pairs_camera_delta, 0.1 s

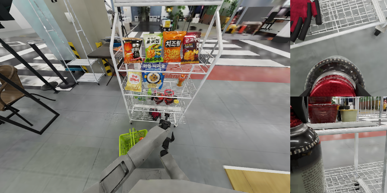R 240 364 848, 34 -77 54, 94 25 -22, 89. L 202 272 842, 23 12 97, 94 24 -25, 38. Base. Camera 346, 0 -68 -73

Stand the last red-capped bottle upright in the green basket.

R: position x=+23 y=-11 z=-9 rotation rx=-0.4 ry=+1.3 rz=+0.4 grip=+1 | L: position x=-23 y=-12 z=+2 rotation rx=+0.6 ry=-1.4 rz=+0.2 grip=-38 | base forward=+0 left=+0 turn_left=+0.0
